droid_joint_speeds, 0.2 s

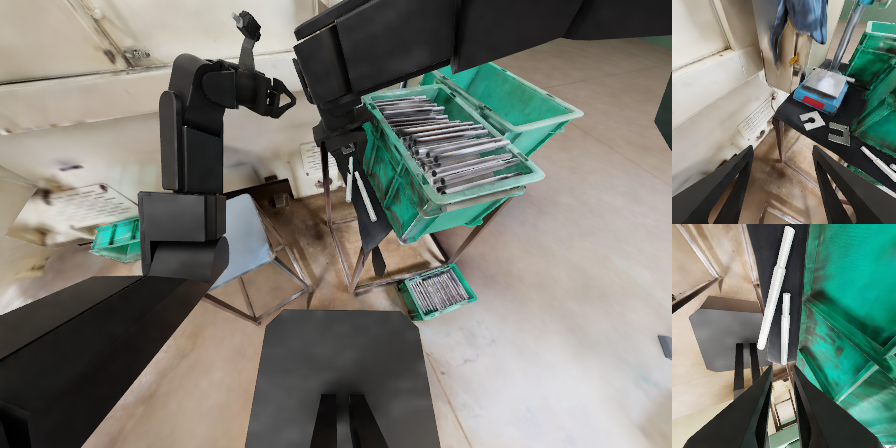R joints -101 0 113 -88 -114 -71 88, 515 -6 79, -19 -34 -92, 22 -93 30, 21. L joints 39 -15 -4 90 38 -25 -70, 693 159 124, 71 -53 -46, -60 -80 -1, 63. Torso joints 160. Base. Camera 219 29 352, 50 0 -86, 1 -100 1

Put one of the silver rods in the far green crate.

[0.04, 0.00, 0.20, 0.01, -0.57, 0.04, -0.53, 0.78, 0.00, 0.00, 0.00, 0.00, 0.00, 0.00, 0.00, 0.37, 0.000, 0.000, 0.000, 0.00]
